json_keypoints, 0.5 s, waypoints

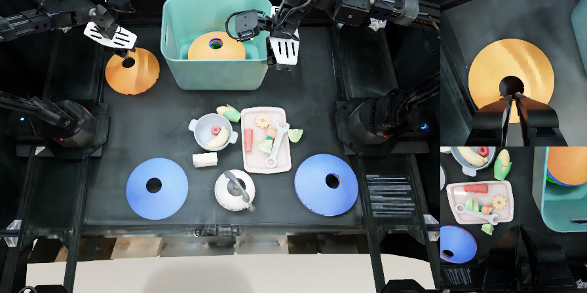R 85 -120 240, 0 15 -99, 100 0 0, 0. L 222 313 99, 17 -7 -98, -34 -94 1, 0. Camera -318 18 814, 31 -1 -95, -1 -100 1
{"right": {"points": [85.6, -138.1, 358.9, 75.5, -119.6, 240.4, 95.5, -119.6, 240.3]}, "left": {"points": [202.0, 321.8, 216.7, 218.8, 303.7, 98.8, 225.6, 322.5, 98.6]}}

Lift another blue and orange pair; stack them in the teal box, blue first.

{"right": {"points": [37.9, -177.7, 355.8, 23.3, -160.9, 237.4, 43.0, -157.1, 237.2]}, "left": {"points": [202.0, 323.7, 212.6, 218.3, 305.8, 94.7, 225.1, 324.6, 94.5]}}
